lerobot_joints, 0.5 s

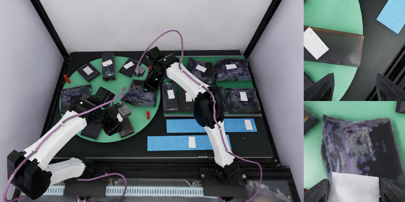R joints 35 131 122 -59 -18 -34, 410 42 131, 12 45 -88, 95 -31 -3, 56. L joints -29 65 54 -62 12 26, 185 164 152, 15 -31 -94, -83 -55 5, 48. Camera -166 -7 965, 51 2 -86, 2 -100 -2
{"right_j1.pos": 34.6, "right_j2.pos": 131.4, "right_j3.pos": 122.2, "right_j4.pos": -58.6, "right_j5.pos": -18.1, "right_j6.pos": -33.6, "right_grip.pos": 64, "left_j1.pos": -28.6, "left_j2.pos": 65.2, "left_j3.pos": 53.5, "left_j4.pos": -61.8, "left_j5.pos": 11.6, "left_j6.pos": 25.7, "left_grip.pos": 55}

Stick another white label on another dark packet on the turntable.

{"right_j1.pos": 36.6, "right_j2.pos": 137.8, "right_j3.pos": 126.5, "right_j4.pos": -55.3, "right_j5.pos": -14.8, "right_j6.pos": -29.9, "right_grip.pos": 58, "left_j1.pos": -8.1, "left_j2.pos": 65.7, "left_j3.pos": 59.5, "left_j4.pos": -70.8, "left_j5.pos": 13.3, "left_j6.pos": 45.3, "left_grip.pos": 55}
